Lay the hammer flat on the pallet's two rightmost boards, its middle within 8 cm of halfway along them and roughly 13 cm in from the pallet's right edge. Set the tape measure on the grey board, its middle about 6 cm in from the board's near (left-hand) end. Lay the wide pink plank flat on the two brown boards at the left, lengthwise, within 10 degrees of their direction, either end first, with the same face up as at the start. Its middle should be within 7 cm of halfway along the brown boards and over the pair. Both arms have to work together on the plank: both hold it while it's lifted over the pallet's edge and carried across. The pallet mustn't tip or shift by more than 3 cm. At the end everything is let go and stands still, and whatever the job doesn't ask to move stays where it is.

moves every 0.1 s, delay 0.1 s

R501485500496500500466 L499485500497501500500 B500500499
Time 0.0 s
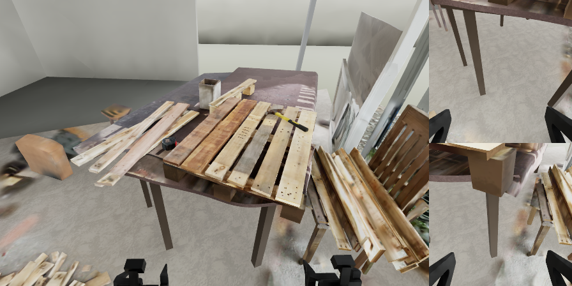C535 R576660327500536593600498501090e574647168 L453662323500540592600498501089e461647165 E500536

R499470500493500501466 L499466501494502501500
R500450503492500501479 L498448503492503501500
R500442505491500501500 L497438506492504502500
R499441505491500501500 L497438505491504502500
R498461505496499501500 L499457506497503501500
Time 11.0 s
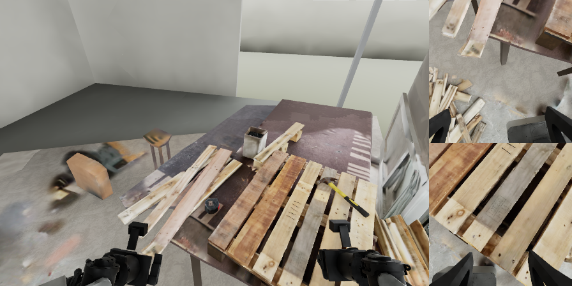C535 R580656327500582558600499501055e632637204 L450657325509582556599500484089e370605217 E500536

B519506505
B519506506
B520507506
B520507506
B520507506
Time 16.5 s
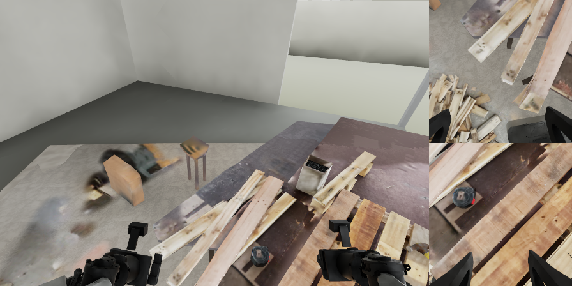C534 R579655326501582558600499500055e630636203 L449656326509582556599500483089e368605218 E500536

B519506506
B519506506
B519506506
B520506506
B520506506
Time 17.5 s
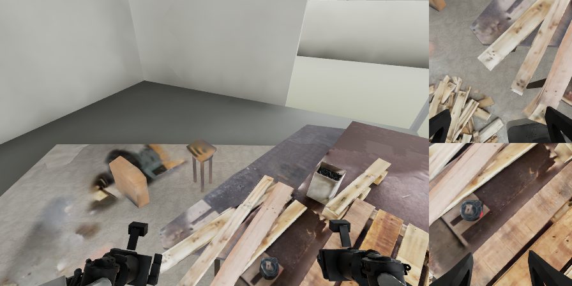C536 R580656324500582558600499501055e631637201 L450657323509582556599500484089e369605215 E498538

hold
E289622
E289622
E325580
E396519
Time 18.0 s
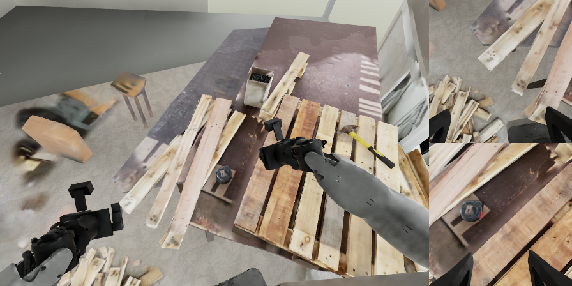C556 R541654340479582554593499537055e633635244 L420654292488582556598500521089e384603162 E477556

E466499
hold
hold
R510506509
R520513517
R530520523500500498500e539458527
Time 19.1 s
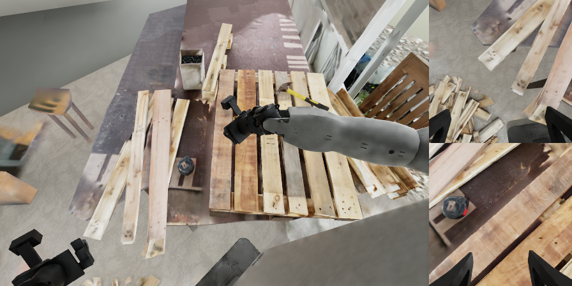C560 R515656358460582541572500569055e639609302 L408647259469582548584500554089e420595125 E458560

R528517522
R530520521500498498500
R522515513e510475510
R522513514e509474511
R524512518499499498500
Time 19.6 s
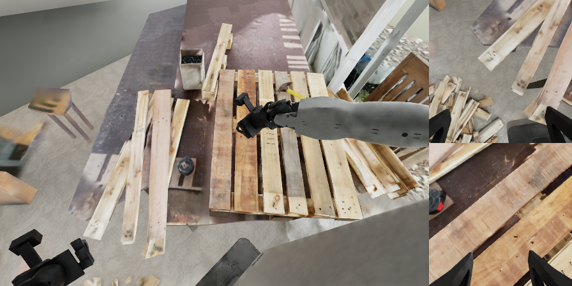C560 R526663368460582540570500571055e647594308 L408647259469582548584500554089e420595125 E458560

R530514523
R523511517
R522510515500499499500
R524509518
R532513522500498498500
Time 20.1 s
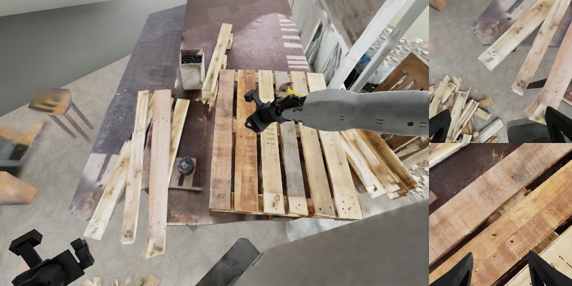C560 R536668376459583538569501572055e650585312 L408647259469582548584500554089e420595125 E458560

R525510517
R523507516e503490502
R524506519499499499500e504490501
R532510523
R524507517
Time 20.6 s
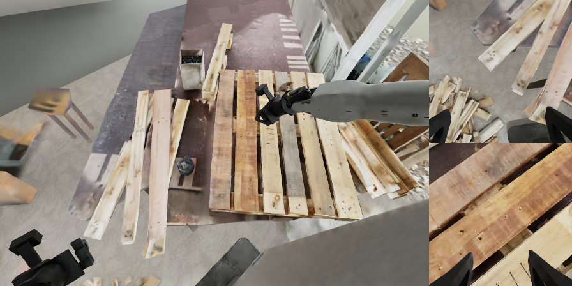C560 R548672387460584537568500573055e652579314 L408647259469582548584500554089e420595125 E458560

R523505515500499499500
R524502519500498500500
R532504525500498498500
R525504518
R522502516e501495501
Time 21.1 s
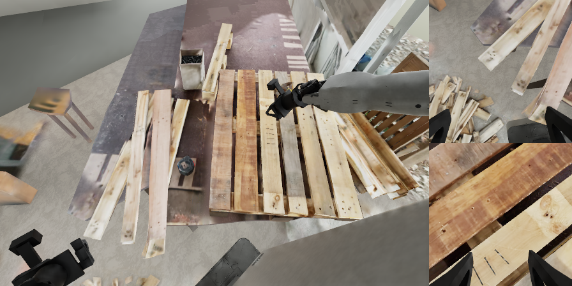C560 R561675396460584536566500575055e653573316 L408647259469582548584500554089e420595125 E458560

R524501519500498499500e501496500
R532504524
R524503517
R522502516499499499500
R523502519
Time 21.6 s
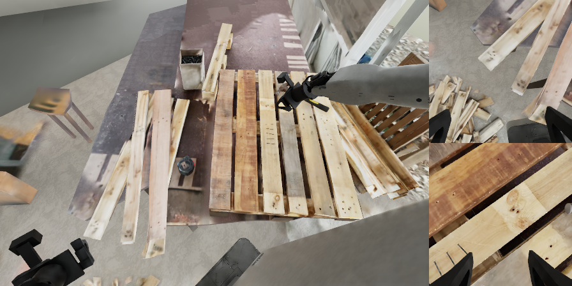C560 R571676406460585535565500576055e653571317 L408647259469582548584500554089e420595125 E458560

R531501528
R520497523501499499500
R517496520
R520496524e496505502
R529499529501499500500e495509502
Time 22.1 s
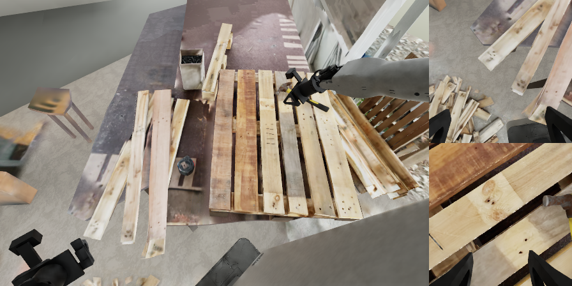C560 R583677414460586532563500578055e651570319 L408647259469582548584500554089e420595125 E458560

R520498522
R518499519
R521499521500499500500
R526498528
R518495524501500500500
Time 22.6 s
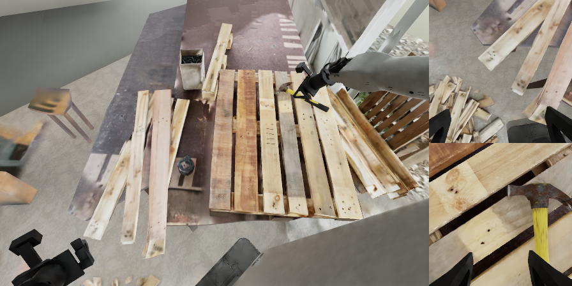C560 R596679424461587531562500579055e649574321 L408647259469582548584500554089e420595125 E458560

R512495518
R510496516501499501500
R511498514
R509499511
R506498509
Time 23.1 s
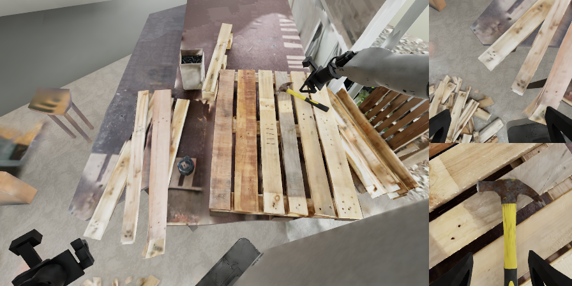C560 R603679432461587531561499579055e645579322 L408647259469582548584500554089e420595125 E458560

R505498507500499500500
R504499506
R504498507
R504498507
R504498505
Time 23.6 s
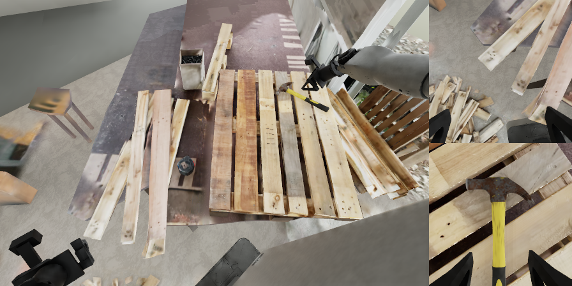C560 R607679435461587530560499580055e643581323 L408647259469582548584500554089e420595125 E458560

R502499503
hold
hold
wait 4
R492505504
R489507505
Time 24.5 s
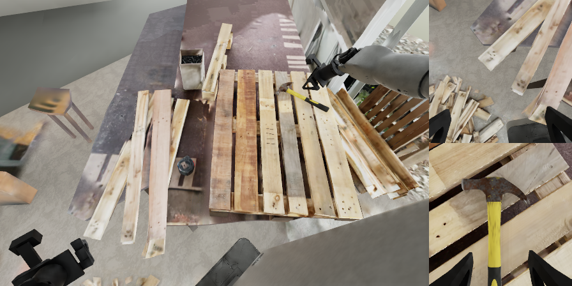C560 R607679436460587531560499580055e642582324 L408647259469582548584500554089e420595125 E458560

R480511508
R484508507
R489504507
R487510506
R487515508
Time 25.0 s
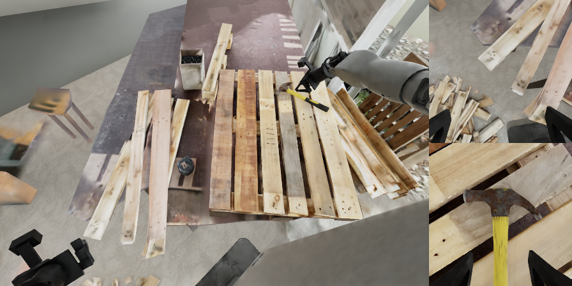C560 R601685438460587530560499580055e635590325 L408647259469582548584500554089e420595125 E458560

R482516509
R485510503
R493508503
R501508502
R501508504
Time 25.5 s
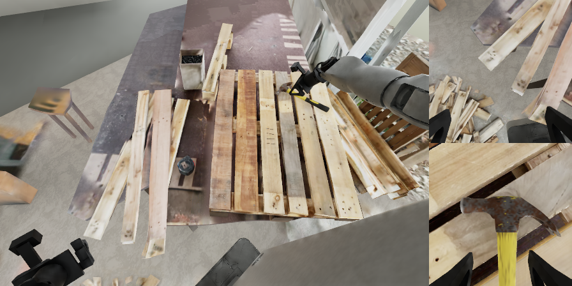C560 R597692440460587530560500580055e628597327 L408647259469582548584500554089e420595125 E458560

R498507502
R497506500
R498506499
R500505501
R500505501
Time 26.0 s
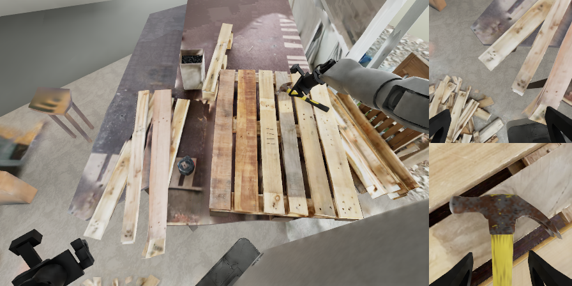C560 R597696441461587530560500580055e624599327 L408647259469582548584500554089e420595125 E458560

R499504501
R499503500
R500501500500500500460
R500499500500500500460
R500499501500500500460
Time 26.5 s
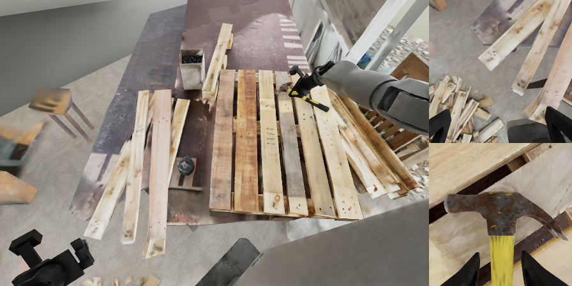C560 R597698441460587531561499580032e622600328 L408647259469582548584500554089e420595125 E458560

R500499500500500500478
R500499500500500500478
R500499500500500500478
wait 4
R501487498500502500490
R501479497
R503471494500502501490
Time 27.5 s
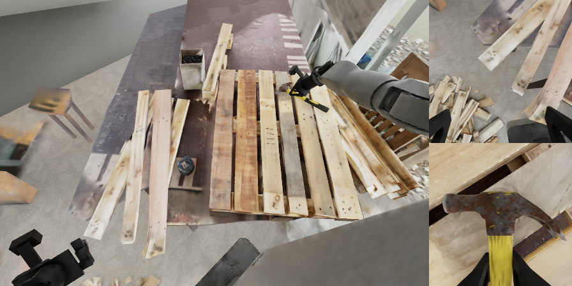C560 R596697439461587530561500579023e624599327 L408647259469582548584500554089e420595125 E458560

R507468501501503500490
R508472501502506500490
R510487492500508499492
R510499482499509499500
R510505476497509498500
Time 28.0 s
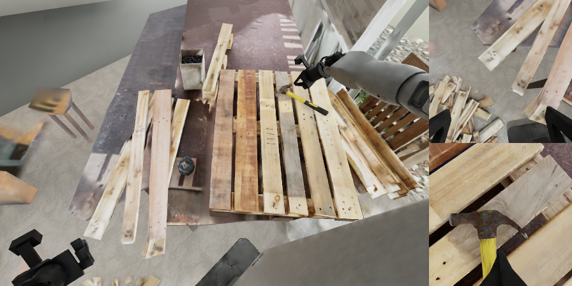C560 R597684440462585537569499572000e635592324 L408647259469582548584500554089e420595125 E458560

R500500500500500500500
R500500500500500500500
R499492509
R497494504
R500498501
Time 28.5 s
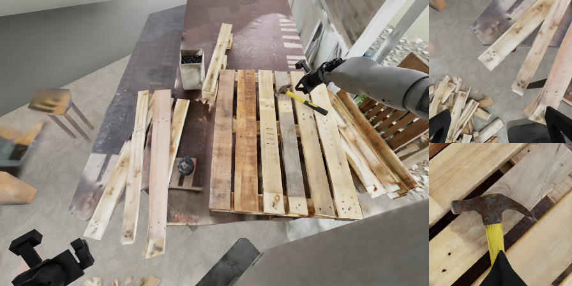C560 R598686436465586538573500568000e639591321 L408647259469582548584500554089e420595125 E458560

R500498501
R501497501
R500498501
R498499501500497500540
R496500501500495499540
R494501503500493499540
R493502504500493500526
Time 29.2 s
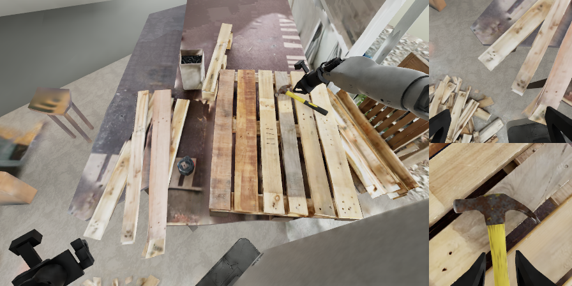C560 R598687436464587535570500572036e637592322 L408647259469582548584500554089e420595125 E458560

R494504506501494500513
R494509504500495500505
R495513501
R496513501
R497507500
